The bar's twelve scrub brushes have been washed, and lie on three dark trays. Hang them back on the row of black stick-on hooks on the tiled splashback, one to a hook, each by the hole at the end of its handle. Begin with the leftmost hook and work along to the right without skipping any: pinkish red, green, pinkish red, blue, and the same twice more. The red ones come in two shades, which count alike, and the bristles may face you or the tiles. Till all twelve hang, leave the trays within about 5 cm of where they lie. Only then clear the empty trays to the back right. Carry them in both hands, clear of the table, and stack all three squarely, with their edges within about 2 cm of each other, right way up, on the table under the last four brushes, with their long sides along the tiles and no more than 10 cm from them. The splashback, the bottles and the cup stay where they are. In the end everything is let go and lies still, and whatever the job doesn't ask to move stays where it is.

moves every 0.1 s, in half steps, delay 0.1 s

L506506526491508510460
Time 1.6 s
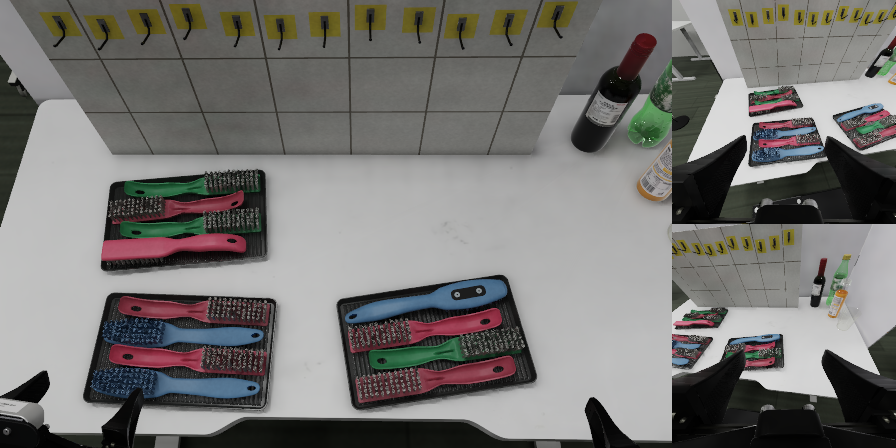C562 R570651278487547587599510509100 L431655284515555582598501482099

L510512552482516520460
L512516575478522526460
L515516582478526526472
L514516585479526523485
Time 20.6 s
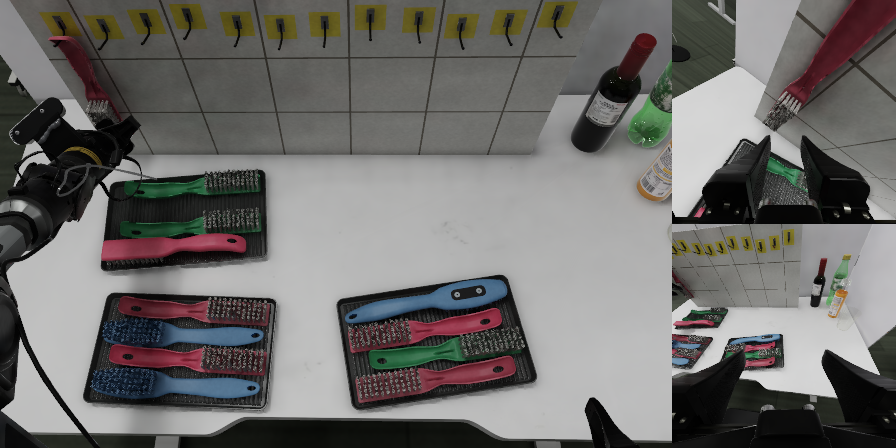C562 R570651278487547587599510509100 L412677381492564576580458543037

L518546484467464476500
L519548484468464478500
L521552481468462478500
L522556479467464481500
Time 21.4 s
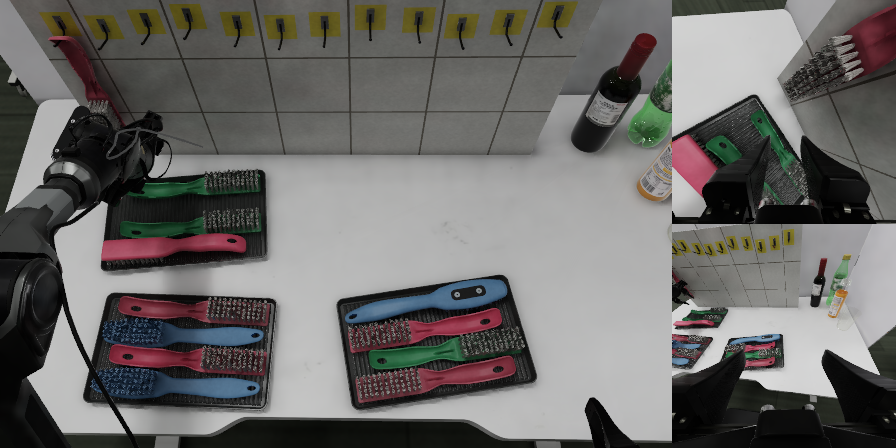C562 R570651278487547587599510509100 L420690378484586548546464581037

L526552474469460482500
L527544476471458481500
L531526486476458482500
L532514489477456481500
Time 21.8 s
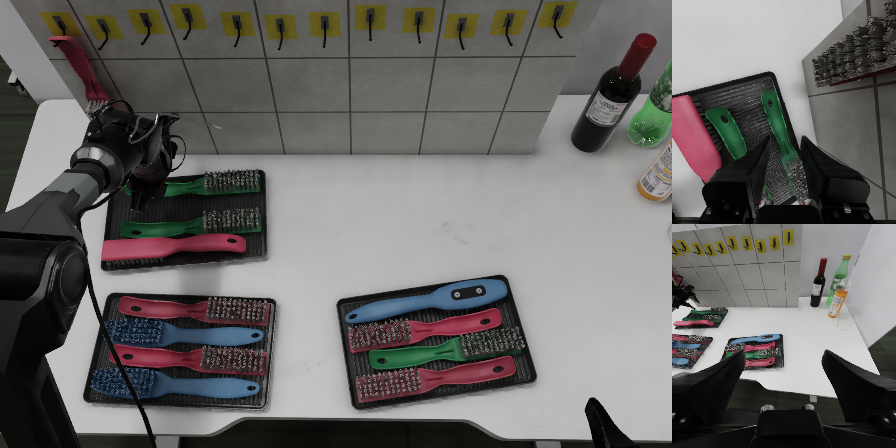C562 R570651278487547587599510509100 L424697377485593533523471593037

L533504498481458479500
L532502498484462481500
L525504497486472486500
L513516490488482492500
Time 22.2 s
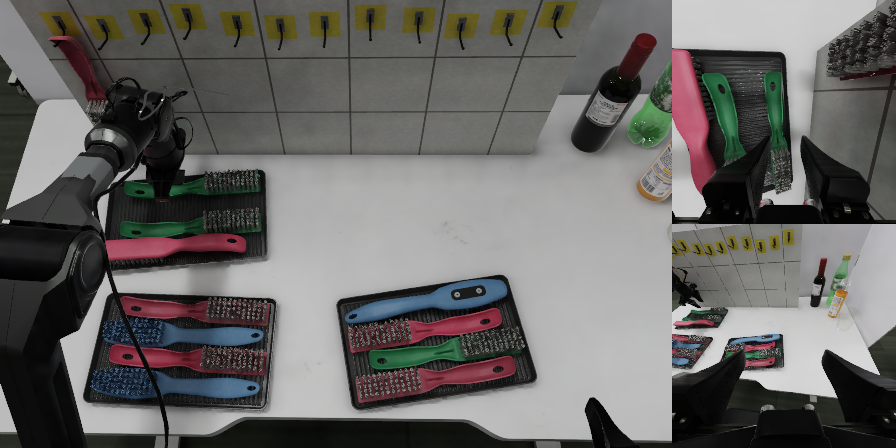C562 R570651278487547587599510509100 L429697379489596525499475597037

L507524484490492497500
L502528484491496499500
L502528484493498498500
L502532482491498499500
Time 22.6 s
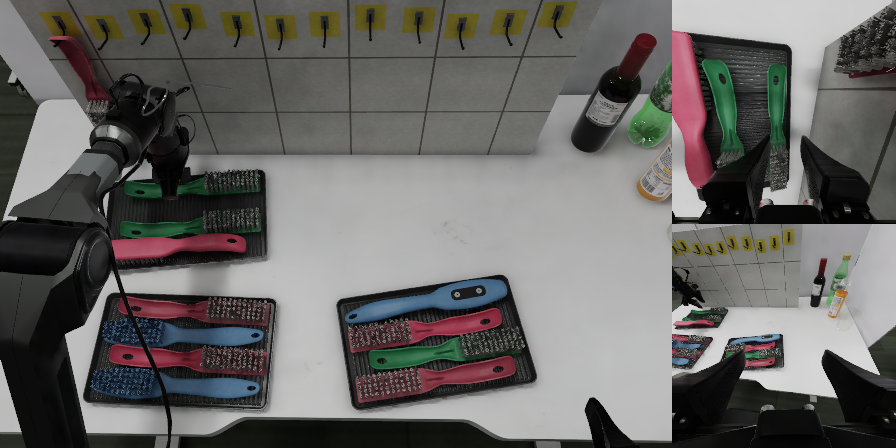C562 R570651278487547587599510509100 L430698380490597522494477597037

L500532485494498500500
L501528487494498500500
L501522487
L501516487
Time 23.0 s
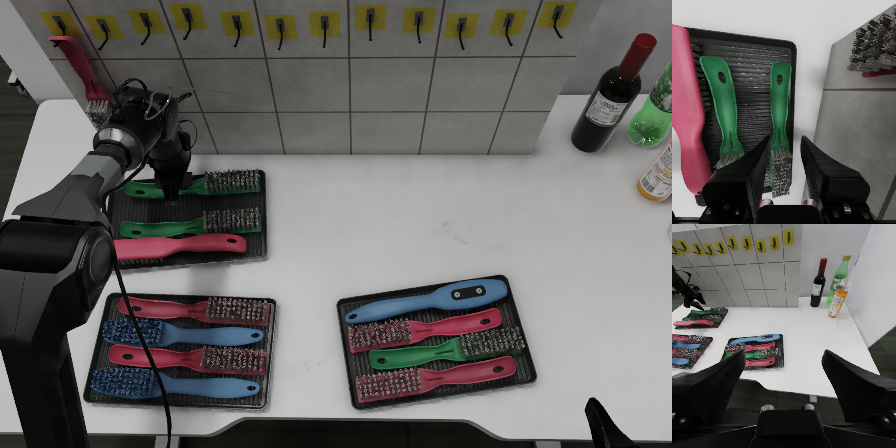C562 R570651278487547587599510509100 L430701379490597521493478597037

L501514487
L501514487
L501514487
L500512489
L500508494
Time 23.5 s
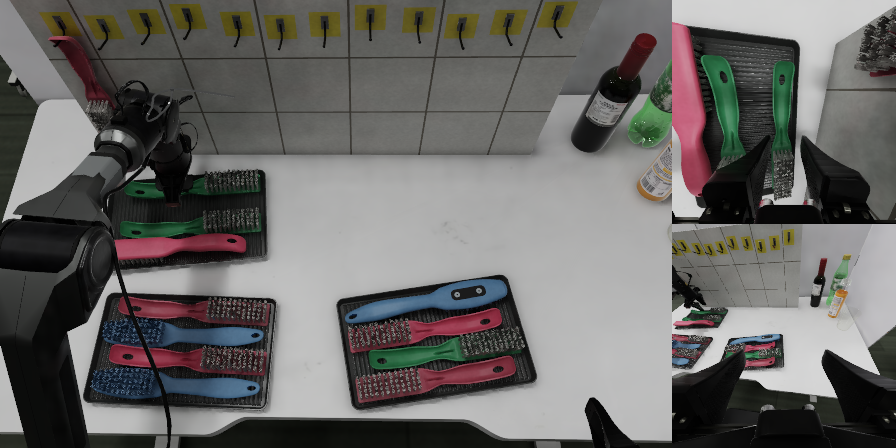C562 R570651278487547587599510509100 L431702378490597520493479598037

L500504496
hold
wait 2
L495508498500500500492
L493516498500500500492
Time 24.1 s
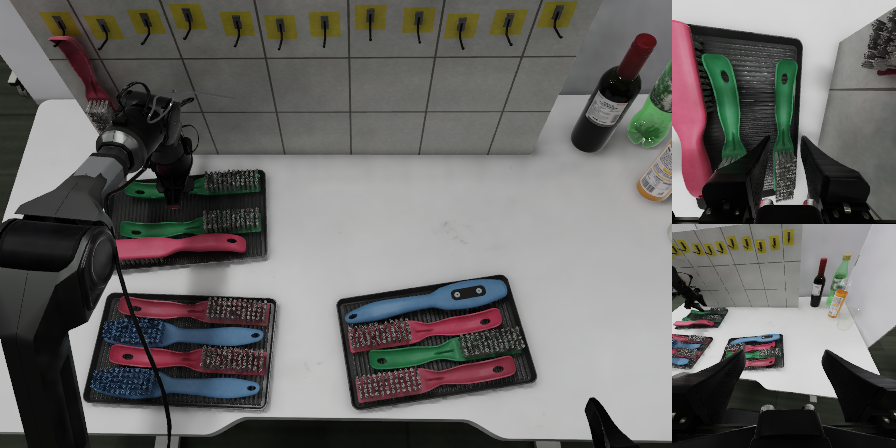C562 R570651278487547587599510509100 L431703378490598519493480598036

L490518497500500500495
L493514503
L494510507
L495508509
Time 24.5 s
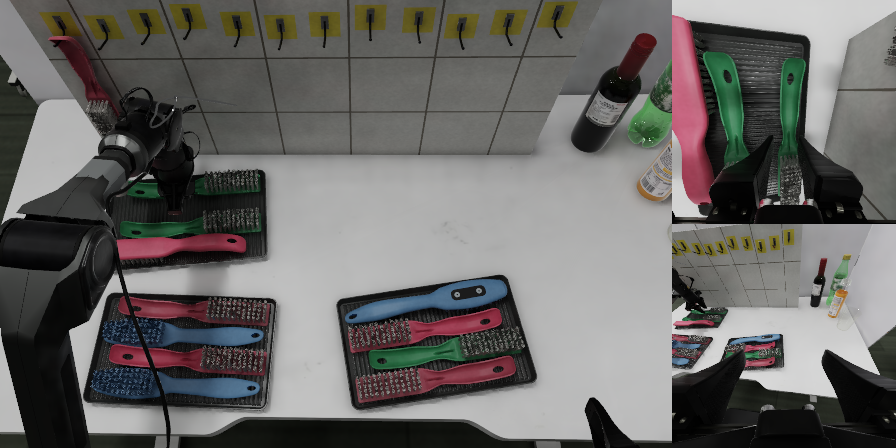C562 R570651278487547587599510509100 L431705376490598518493481598030

L495510509
L495514509
L495514509
L493510509
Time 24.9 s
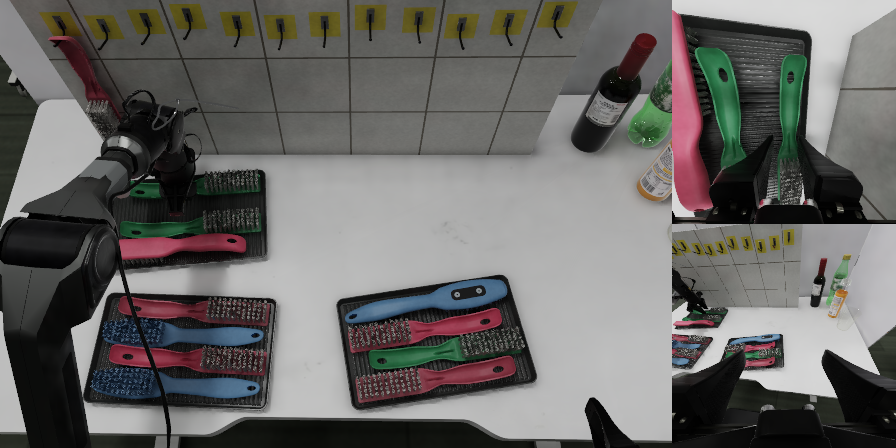C562 R570651278487547587599510509100 L431707377490598518494481598030

L494504507
L494500507
L492498507
L492498507
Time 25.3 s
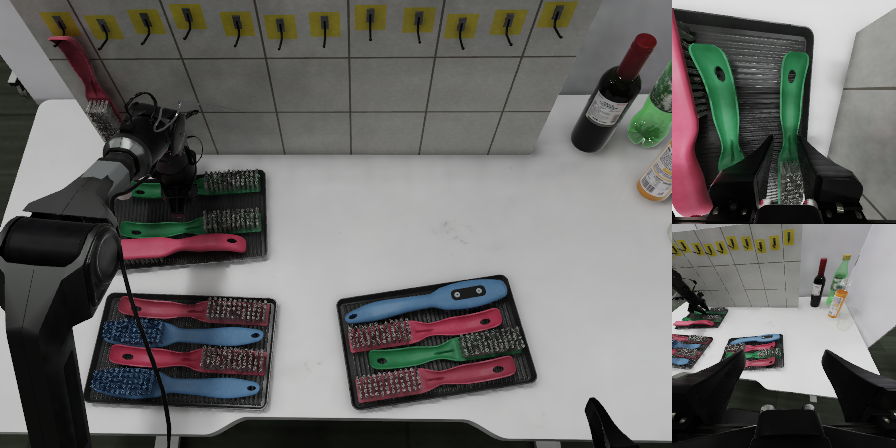C562 R570651278487547587599510509100 L431708377490598518494481598030

L494498507
L494498507
L495498504
L497498503
L499500503
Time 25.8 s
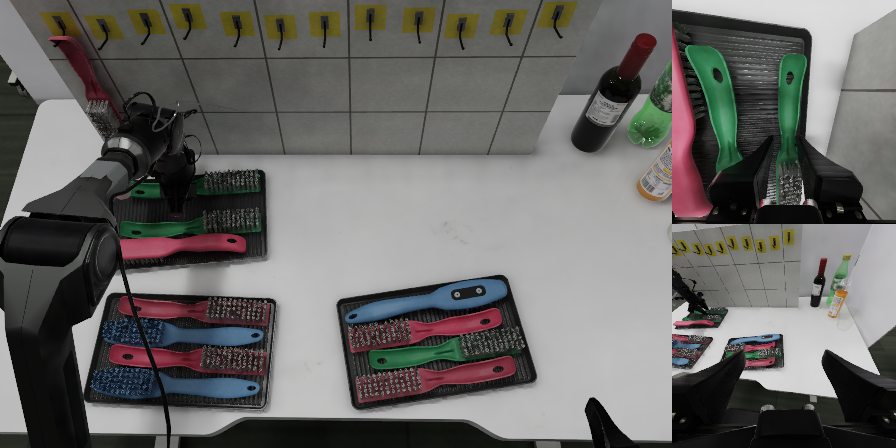C562 R570651278487547587599510509100 L430708377490598519493481598030

L499498503
L497500503
L496502506500498500500
L498502505
L500500504
hold
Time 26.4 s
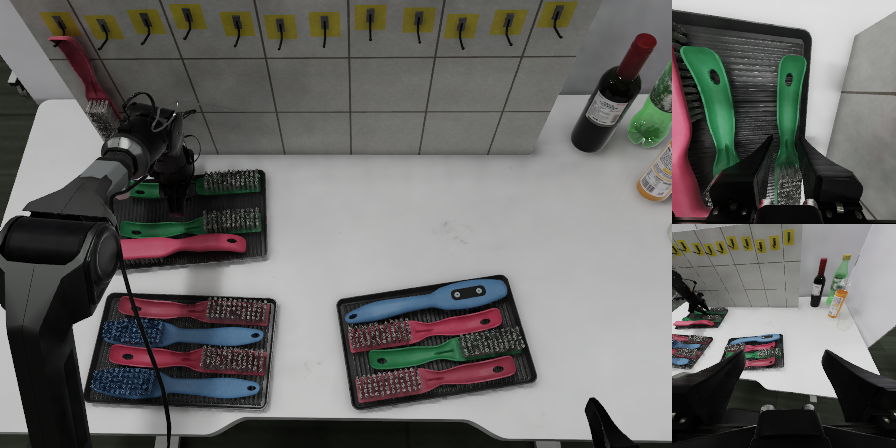C562 R570651278487547587599510509100 L430709378490598519493481598030

L501496502
L501496502
hold
hold
hold
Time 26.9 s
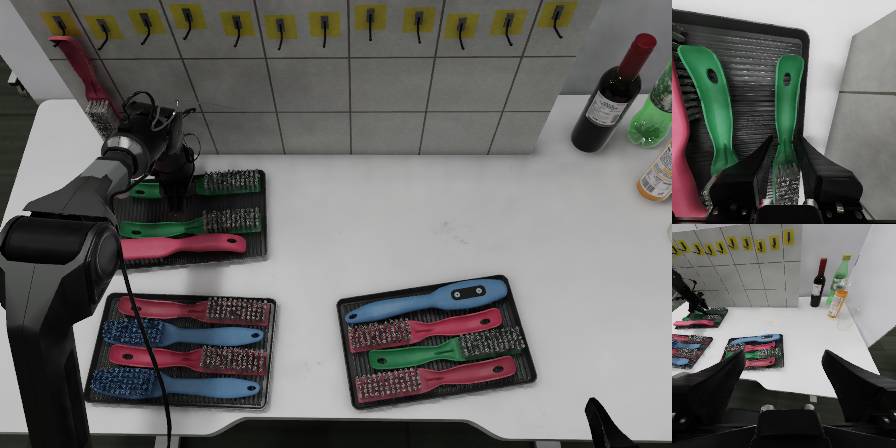C562 R570651278487547587599510509100 L430709379490598519492480598030

L499500498
L499502498
L500506500
L500508500
L498512501
L498514501
L497516503
L498516505
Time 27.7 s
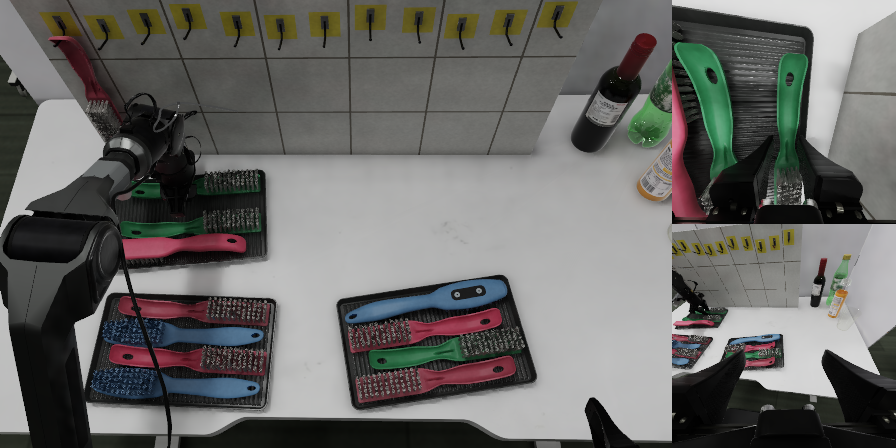C562 R570651278487547587599510509100 L430711378490598518492481598030

L498510507
L500506504
L500504504
L500504504
L500504504
L500504504
L500504504
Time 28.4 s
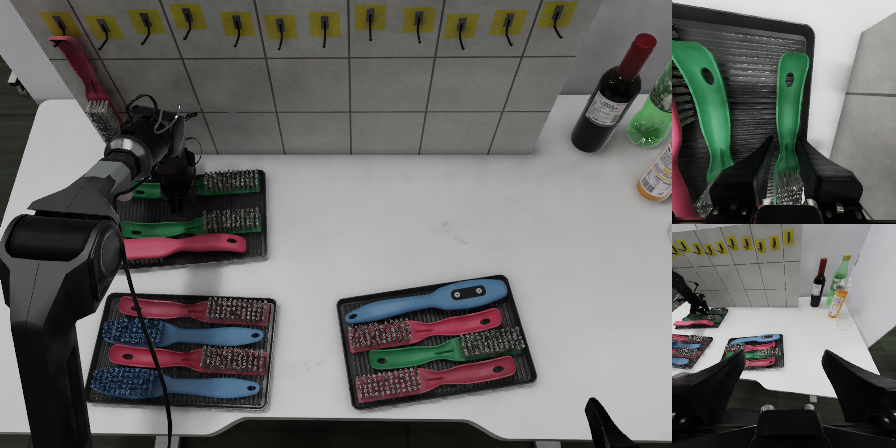C562 R570651278487547587599510509100 L429712378490598518492481598030

L501504502
hold
hold
L503500501500500500471
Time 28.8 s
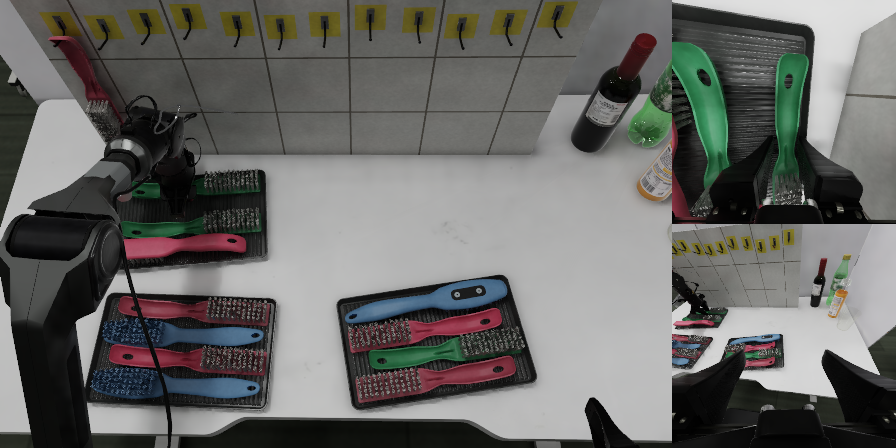C562 R570651278487547587599510509100 L429712379490598518492481598030

L503500501500500500471
L502500499500500500478
L502500499500500500478
L500500500500500500478
L500454485
L502408471
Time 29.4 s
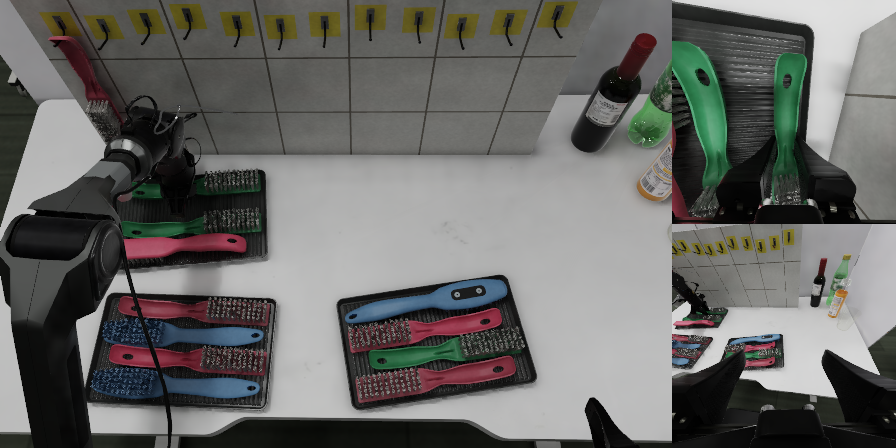C562 R570651278487547587599510509100 L429712379490598519492480598023

L495402455503514503490
L488416442509528505490
L486442448512538508490
L483456464516542509490
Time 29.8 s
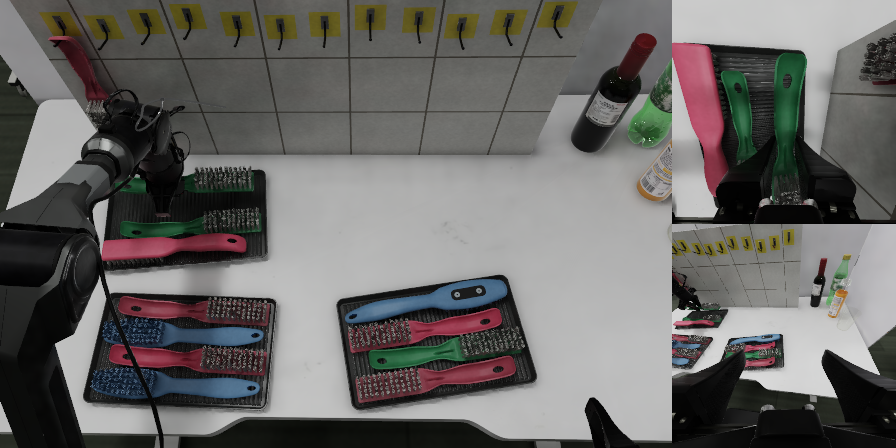C562 R570651278487547587599510509100 L428699372490597522500478597023

L480456487523540510490
L476452499528540511490
L477450507530538512490
L478450511531538513490
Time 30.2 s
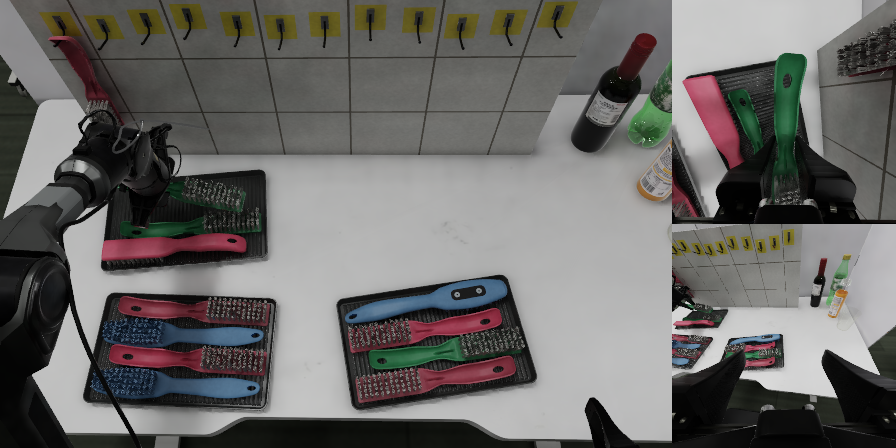C562 R570651278487547587599510509100 L426694369492593535522468592023

L478450511532536515490
L480450510533534517490
L482450509531534520490
L483450507531534520490
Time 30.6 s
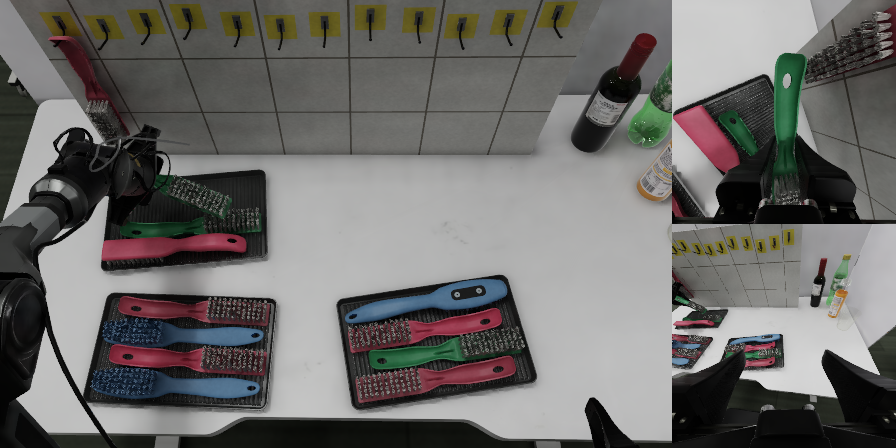C562 R570651278487547587599510509100 L423688371494586550541456580023

L483450505530534522490
L484450504531532524490
L488452503531530524490
L488452503532528526490
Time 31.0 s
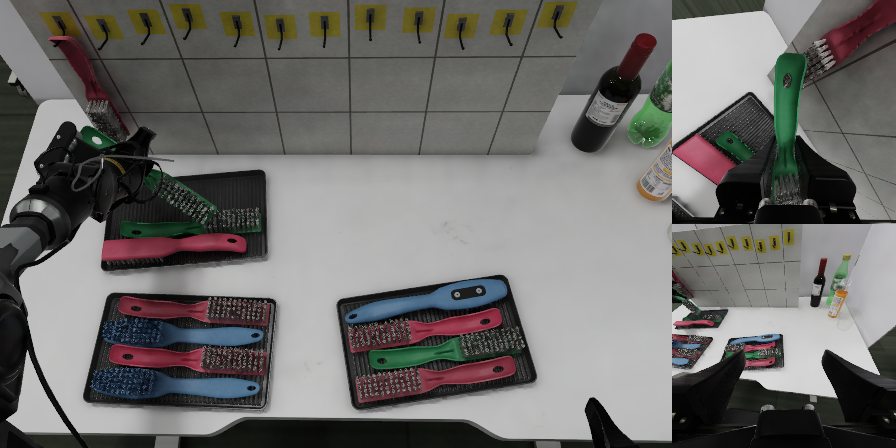C562 R570651278487547587599510509100 L421683371496577564561451563023

L488450503533528528490
L488448503534528532490
L489446504535528534490
L491446506536526535490
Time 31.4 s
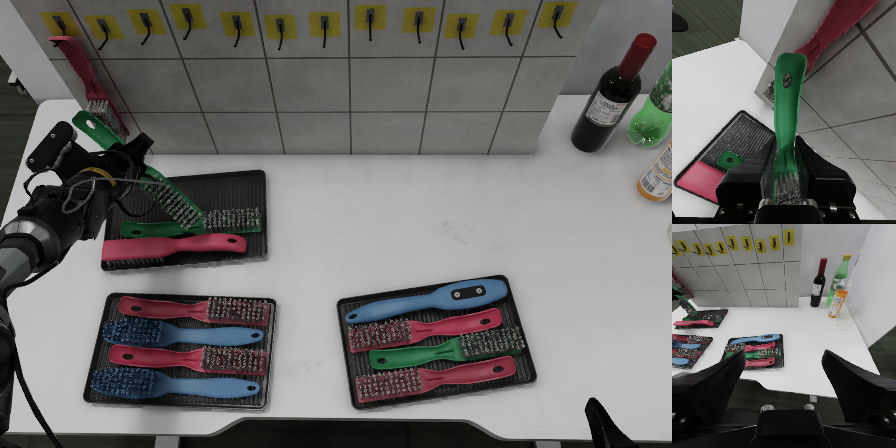C562 R570651278487547587599510509100 L419678372497565576576452544023

L492444507536524535490
L492442507536522535490
L492440507537520535490
L497440508536520537490
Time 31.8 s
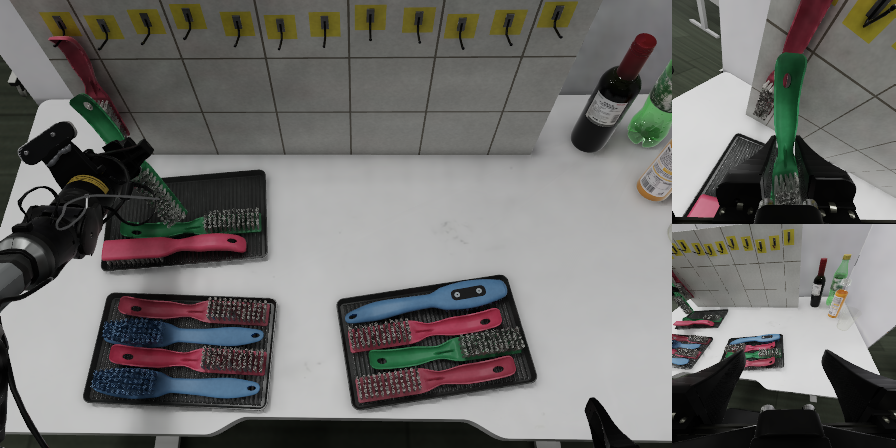C562 R570651278487547587599510509100 L418672373498551586589461525023

L499438509537518539490
L501438508535518540490
L500436506536516542490
L502436506535514540490
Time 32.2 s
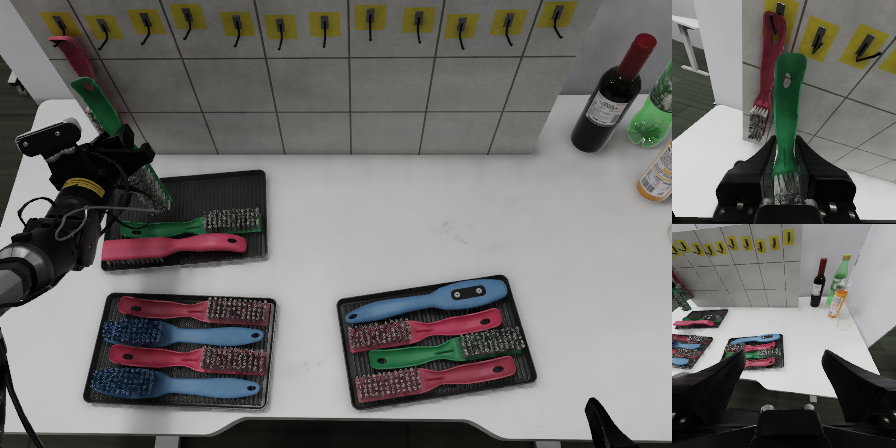C562 R570651278487547587599510509100 L419665375500535594597477509023

L504438511536512542490
L506442515535510540490
L504464520524506529490
L500484522514502514490
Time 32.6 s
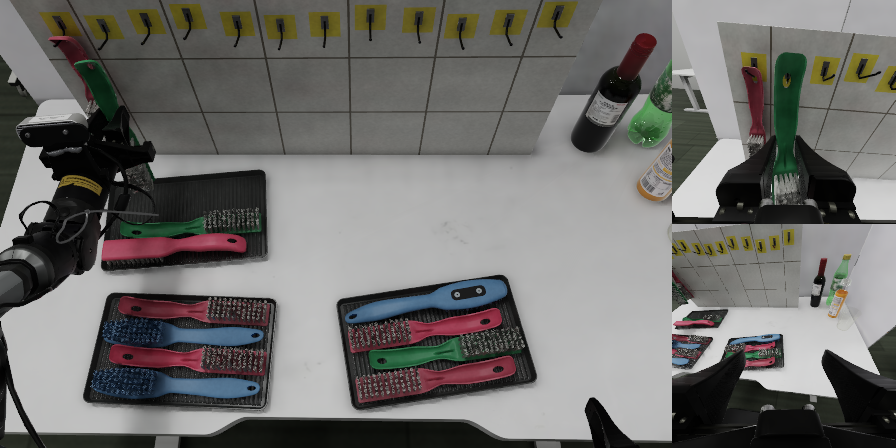C562 R570651278487547587599510509100 L420657378502518598600497498023

L498492522507500506490
L498488516505500502490
L499486513507498502490
L499488513506498500490
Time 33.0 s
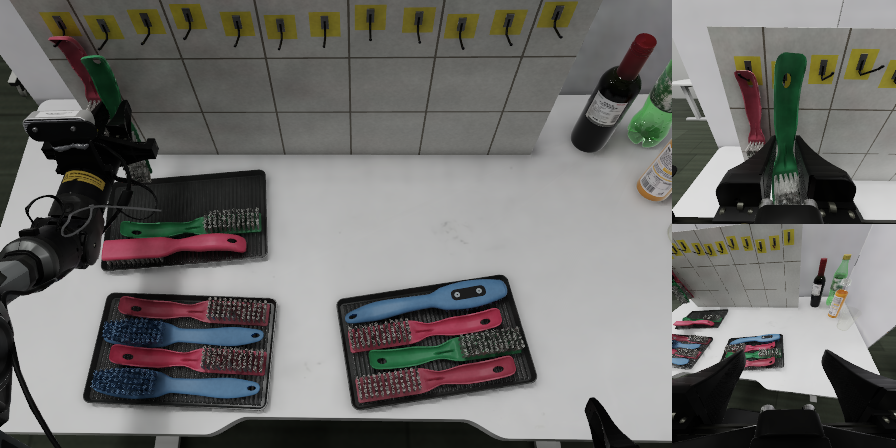C562 R570651278487547587599510509100 L420657380503516599600501497023

L499490513
L498488512
L499486509
L499486509
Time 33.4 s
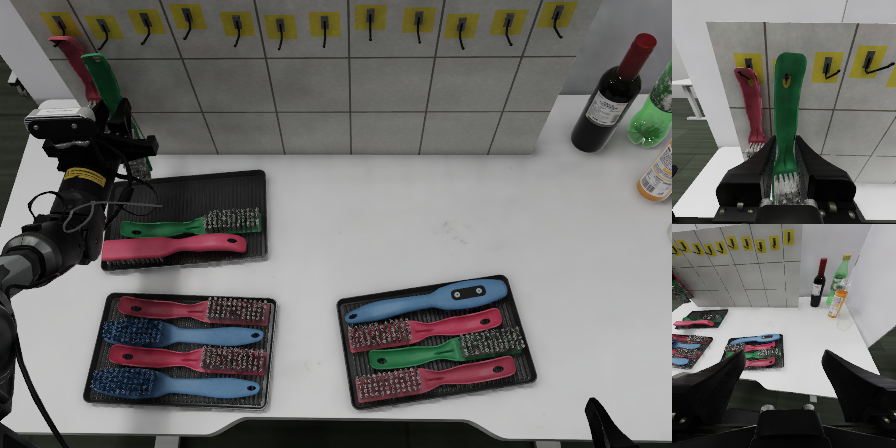C562 R570651278487547587599510509100 L419658382502516599600501498023

L499484509
L501484508
L500484506
L500486504
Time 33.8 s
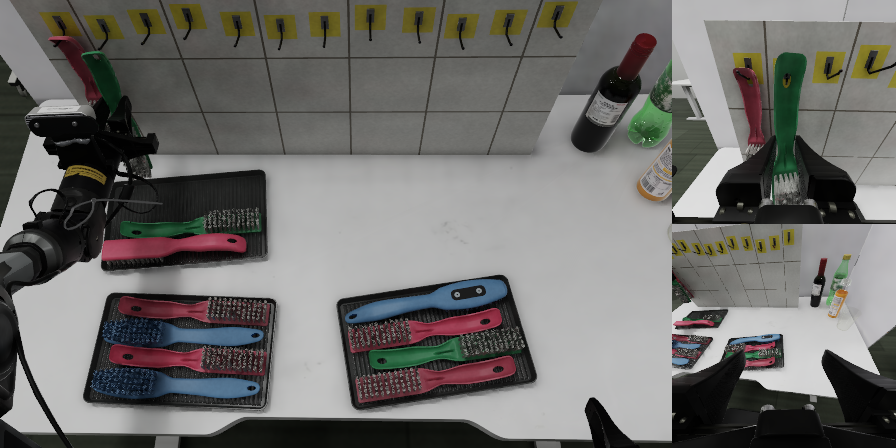C562 R570651278487547587599510509100 L419658383502516599600501498023

L501486502
L501486502
L501484502
L501486502
L501490502
L500492500
